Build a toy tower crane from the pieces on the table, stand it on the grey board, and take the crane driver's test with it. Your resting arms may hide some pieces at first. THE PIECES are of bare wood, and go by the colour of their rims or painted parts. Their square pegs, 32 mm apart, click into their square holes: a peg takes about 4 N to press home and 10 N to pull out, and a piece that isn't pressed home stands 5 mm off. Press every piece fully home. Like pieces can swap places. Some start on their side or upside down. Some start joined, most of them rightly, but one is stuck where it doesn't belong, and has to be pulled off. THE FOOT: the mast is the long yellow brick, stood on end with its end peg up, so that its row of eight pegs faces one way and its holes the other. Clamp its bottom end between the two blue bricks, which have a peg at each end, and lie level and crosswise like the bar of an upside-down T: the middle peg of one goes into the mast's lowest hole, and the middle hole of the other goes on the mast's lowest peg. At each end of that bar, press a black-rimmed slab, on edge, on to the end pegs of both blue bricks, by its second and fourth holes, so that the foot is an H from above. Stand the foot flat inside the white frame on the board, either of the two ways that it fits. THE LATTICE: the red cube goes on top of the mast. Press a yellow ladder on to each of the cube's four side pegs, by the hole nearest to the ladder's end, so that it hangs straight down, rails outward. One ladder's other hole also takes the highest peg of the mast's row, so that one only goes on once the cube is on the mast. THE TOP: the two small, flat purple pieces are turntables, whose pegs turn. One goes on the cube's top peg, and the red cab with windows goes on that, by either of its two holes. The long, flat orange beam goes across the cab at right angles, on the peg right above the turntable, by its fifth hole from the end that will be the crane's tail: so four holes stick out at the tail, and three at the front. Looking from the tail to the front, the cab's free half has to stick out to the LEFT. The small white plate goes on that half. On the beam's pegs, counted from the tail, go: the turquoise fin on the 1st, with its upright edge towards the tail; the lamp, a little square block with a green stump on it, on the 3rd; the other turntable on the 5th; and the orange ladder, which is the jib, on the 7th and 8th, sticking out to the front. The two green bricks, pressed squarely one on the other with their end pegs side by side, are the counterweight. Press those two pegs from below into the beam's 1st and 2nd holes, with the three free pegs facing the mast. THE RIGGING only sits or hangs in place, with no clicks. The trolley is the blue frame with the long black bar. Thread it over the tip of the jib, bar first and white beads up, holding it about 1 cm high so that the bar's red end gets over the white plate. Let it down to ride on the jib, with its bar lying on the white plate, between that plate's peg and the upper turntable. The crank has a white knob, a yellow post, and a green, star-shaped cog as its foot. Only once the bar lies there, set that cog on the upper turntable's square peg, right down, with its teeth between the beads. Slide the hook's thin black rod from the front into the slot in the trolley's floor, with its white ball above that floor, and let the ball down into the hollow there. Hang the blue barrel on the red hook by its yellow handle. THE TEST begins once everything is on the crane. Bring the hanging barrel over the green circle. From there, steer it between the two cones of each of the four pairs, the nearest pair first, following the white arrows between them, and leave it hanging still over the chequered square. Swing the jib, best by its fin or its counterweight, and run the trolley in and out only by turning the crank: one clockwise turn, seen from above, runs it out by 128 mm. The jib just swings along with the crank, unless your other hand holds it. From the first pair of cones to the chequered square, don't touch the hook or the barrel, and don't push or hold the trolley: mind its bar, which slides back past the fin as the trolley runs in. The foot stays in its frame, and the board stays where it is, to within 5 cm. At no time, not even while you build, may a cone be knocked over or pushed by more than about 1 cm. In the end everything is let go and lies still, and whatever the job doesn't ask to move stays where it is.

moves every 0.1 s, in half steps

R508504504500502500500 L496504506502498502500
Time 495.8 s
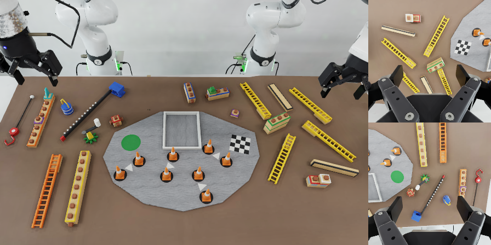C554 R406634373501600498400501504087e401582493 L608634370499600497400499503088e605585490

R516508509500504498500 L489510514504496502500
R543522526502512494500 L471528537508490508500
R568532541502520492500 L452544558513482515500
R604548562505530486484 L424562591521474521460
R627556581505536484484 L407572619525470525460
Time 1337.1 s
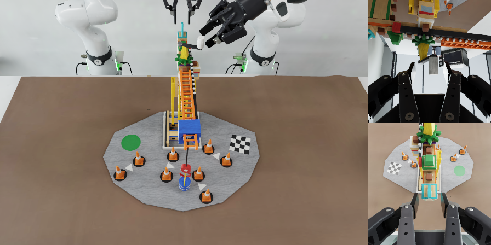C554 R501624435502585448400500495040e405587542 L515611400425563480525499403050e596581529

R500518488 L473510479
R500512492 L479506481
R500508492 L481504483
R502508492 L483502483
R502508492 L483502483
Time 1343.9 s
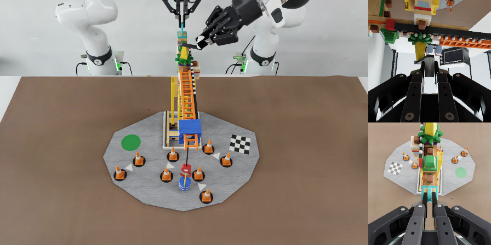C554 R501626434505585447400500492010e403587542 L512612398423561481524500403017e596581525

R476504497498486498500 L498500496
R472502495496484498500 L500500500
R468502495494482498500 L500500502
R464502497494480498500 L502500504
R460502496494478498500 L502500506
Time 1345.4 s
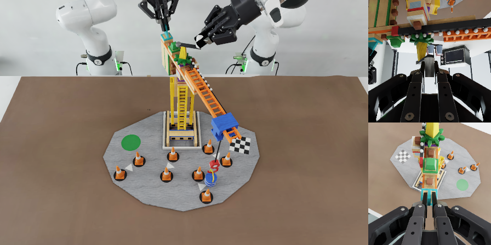C554 R488626429524585454411500454010e387588543 L511612399423561482523500403017e596581526

R476500497494486496500 L509502526
R478500497496486496500 L509502526
R482500499496490496500 L509502524
R484500499496492496500 L509502524
R486500501494494496500 L509502524
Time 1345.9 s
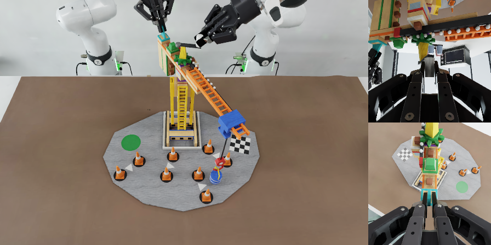C554 R486626428528586456415500448010e385588542 L511612399423561482523500403017e596581527

R488500502494494496500 L507502522
R490500504494496496500 L507502520
R490500504494498496500 L505502516
R490500506496498494500 L506502510
R490498506496500496500 L504502502
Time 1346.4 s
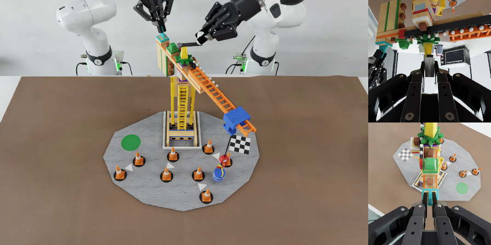C554 R486626428529585456416501446010e384589542 L512612403423561481524500403017e596581530

R490500506
R492498504 L500502496
R496500502 L500502496
L500502496
L500502496
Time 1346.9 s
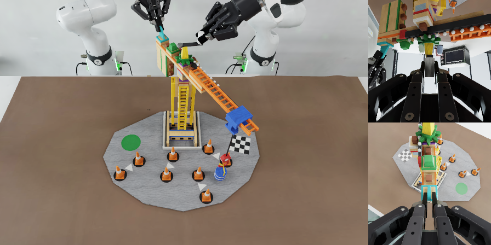C554 R484626429530584454416501446010e382590544 L512612403423561481524500403017e596581531

R504500496 L498502496
R504500496 L498502496
R504500496 L498502496
R504500496 L498502496
R504500496 L498502496
R504500496 L498502496
R504500496 L498502496
R504500496 L498502496
R504500496 L498502496
R504500496 L498500496
R504500498 L498500496
R504498498 L498500496
R502496498 L498500496
hold
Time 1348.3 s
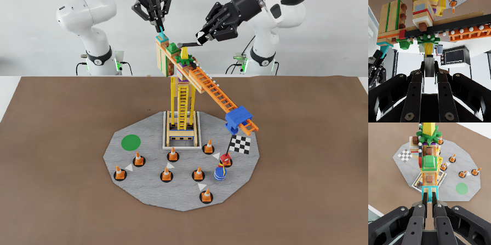C554 R485626429530584455416501446010e383590544 L512612402423561481524501403017e596581530

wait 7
L500500502
L498500504
R498502502500498500500 L498500508
L498500512
L495500518
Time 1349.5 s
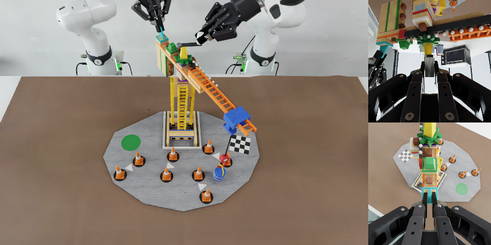C554 R485626428530584455416501446010e383590544 L512612402423561482523500403017e596581530

R498502502 L495500524
L493500532
L488502540
L482502545
R498502502 L478502549
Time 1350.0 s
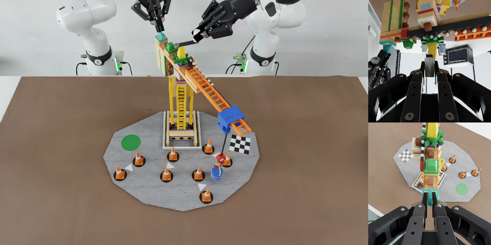C554 R485626428530584455416501446010e382589544 L509612405423561483521500402017e596581531

R498502502 L472504549502494498490
R496502502500498500500 L466504545502492500490
L463504535502492500490
L459504522500490500490
L460504506500490502490
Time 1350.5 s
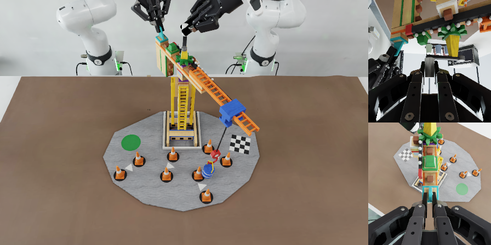C554 R485626428530584456417501445010e382589543 L501612412423562485520500402017e596582533

L458502496500490502490
L459500484500490502490
L457500476502492502490
L457498464504494502490
L462498454504494502490
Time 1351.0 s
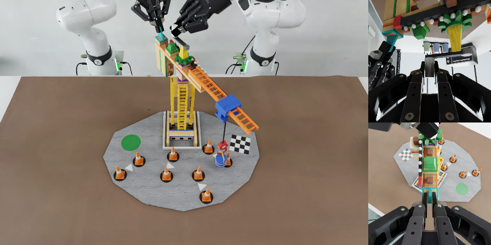C554 R485626428530584456417501445010e382589543 L494612410423561482522499402017e594582530

L470498449504494500490
L478500445504494500490
L488500446504494498490
L494500446502494498490
L502500450502494498490
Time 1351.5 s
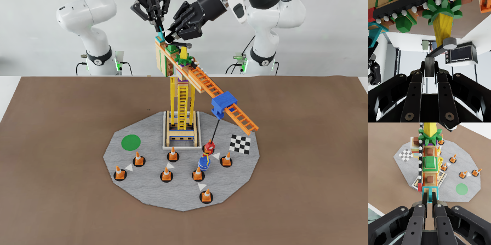C554 R484626429531584455417501445010e382590544 L490612402422561483521500402017e594581520

L506500454502494498490
L510500460500494498490
L511500466500494498490
L511500472500494496490
L511500478500494496490
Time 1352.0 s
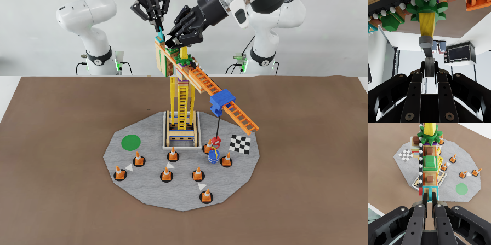C554 R484626429531584455417501445010e382590544 L490612397422560483521500402017e594581516

L511500482500494496490
L509500484500494498490
L509500486500494498490
L509500486500494498490
L508500488500494498490
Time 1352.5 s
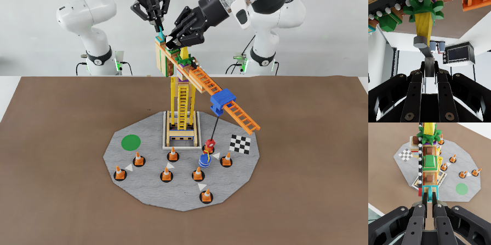C554 R484626429531584455417501445010e382590544 L491612396423561483522500403017e594581515

L504500492
L502500494
hold
hold
hold
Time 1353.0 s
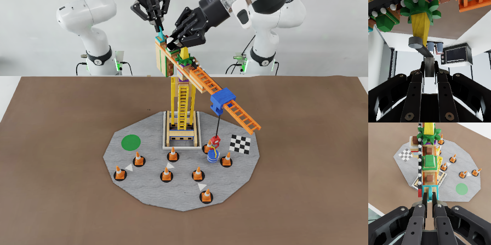C554 R484626429531584455417501445010e382590544 L492612395423561481524500403017e593581515

hold
hold
hold
hold
hold
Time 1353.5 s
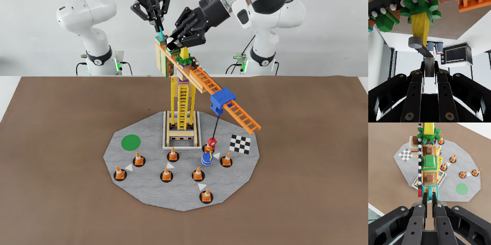C554 R484626429531584455417501445010e382590544 L492612395423561481524500403017e593581515

hold
hold
hold
hold
hold
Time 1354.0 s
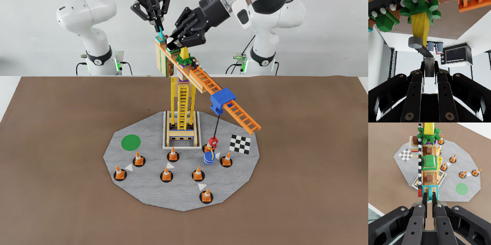C554 R484626429531584455417501445010e382590544 L492612395423561481524500403017e593581515

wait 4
R500500498
R500500496 L502500502
R498500496500496500500 L502500500
R496500494
R492502492500492500500 L504500498
R492502494500490500500 L504500498
R490504494500488498500 L504500496
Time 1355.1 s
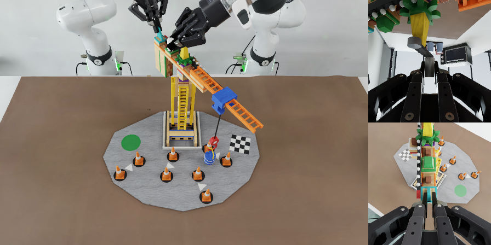C554 R483626427532584456419500442010e381590543 L492612395423561481524500403017e593581515

R490504494502486498500 L504500496
R488504494502484498500 L506500494
R486502491502482500500 L506500494
R486502489500480500500 L506500494
R486504489500478500500 L508500492
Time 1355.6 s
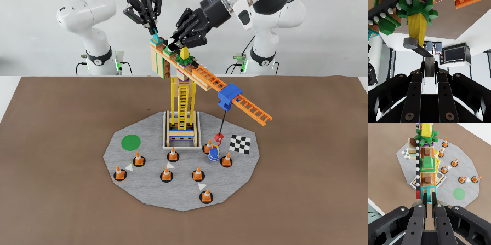C554 R480626424537584459426500433010e378590541 L492612394423561480525500403017e593581515

R486504487502476498500 L508500492
R487504485502476498500 L508500492
R489504484502476500500 L508500492
R491504484502476500500 L510500492
R493504484502476500500 L510500494
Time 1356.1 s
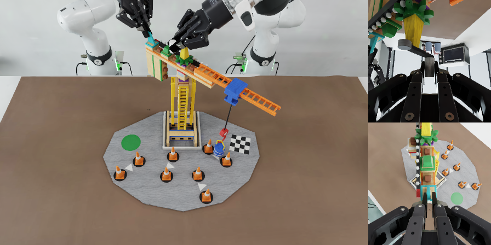C554 R476626421543583465436500423010e374590537 L494612393423561480526500403017e593581515

R493504482502474500500 L510500494
R495504480504474502500 L510500494
R497504478504474502500 L510500494
R499502476504476504500 L510500494
R499500474504476504500 L510500496
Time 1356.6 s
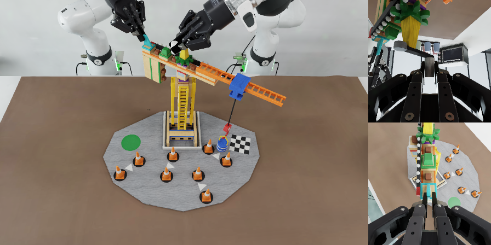C554 R472626418549582471449499414010e370589533 L495612392423561479526500404017e594581514

R499498472506476504500 L506500498500506498490
R499498470506474504500 L504500502500506498490
R499498470506476504500 L500500506500506498490
R501496470504476504500 L496500508500506498490
R503496472504478504500 L489500514500506498490
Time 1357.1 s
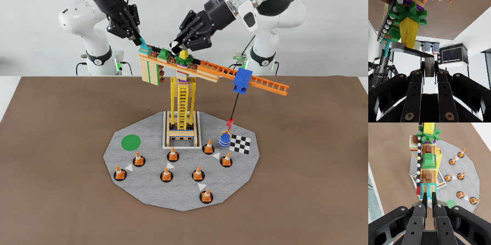C554 R470627413552582479463499407010e369588526 L495612391424561479526500404017e594581514

R505496474504480504500 L483500519500506500490
R505496476504482504500 L479500529
R507498478504484504500 L475500535
R507498480504486504500 L476500545
R507498482504488504500 L480500551
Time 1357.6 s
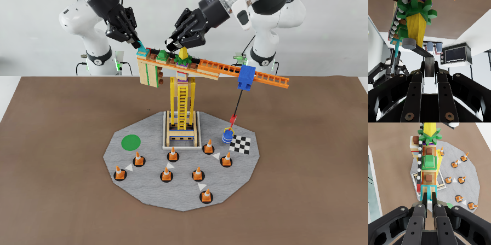C554 R469626410554582484473499404010e370587522 L491612394423561481524500403017e593581515

R507498484506492504500 L490500560
R507498486506494504500 L499500566
R506496490504496504500 L511500572
R506498492504496504500 L519500575
R506498494504496504500 L531500573
